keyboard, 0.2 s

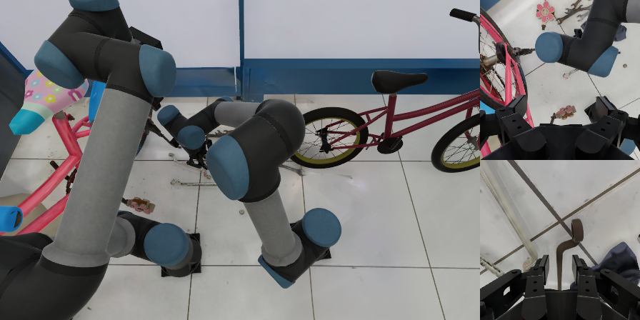R -148 1019 513, 38 91 -18, 59 -9 81, 30. L -267 584 485, 0 100 1, 83 1 -56, 85. Camera 1054, -2 89 46, 100 2 0

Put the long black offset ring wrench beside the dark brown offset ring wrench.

R> a4 r12 w2
